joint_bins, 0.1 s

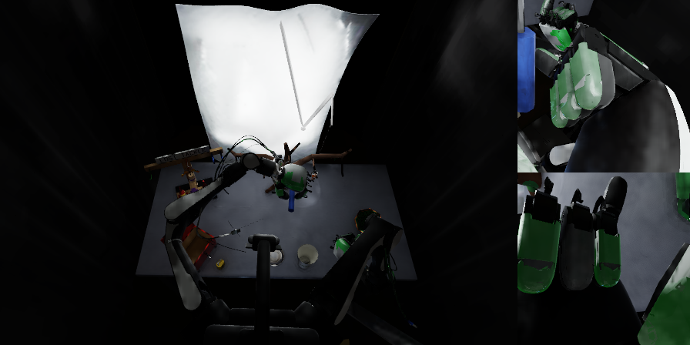R joints -108 -50 46 11 88 -135, 304 -385 72, 35 -32 -88, -61 -79 5, 56, tips 37 113 70, 42 31 76, 23 75 5, 37 73 -8, 46 76 -27. L joints -15 -92 86 125 -57 -56, 392 -101 308, -37 -7 -93, -4 -100 9, 20, tips 22 -94 80, 22 -48 82, 17 -74 18, 35 -74 8, 51 -73 -3. Camera -157 2 1291, 56 2 -83, 4 -100 0

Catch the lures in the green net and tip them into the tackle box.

128 125 131 128 128 122 140 128 128 128 128 128 128 128 128 128 128 128 128 128 128 128 128 128 128 128 128 128 0 128 128 128 128 128 128 128 128 128 128 128 128 128 128 128
